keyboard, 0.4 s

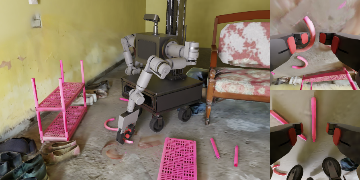R 71 946 2527, 2 100 0, 97 -2 24, 106. L -86 1018 1622, -17 97 18, -67 2 -74, 22. Camera 1042, 0 34 94, 100 0 0

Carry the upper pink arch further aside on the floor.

L> a3 r3 s1 j1 z75
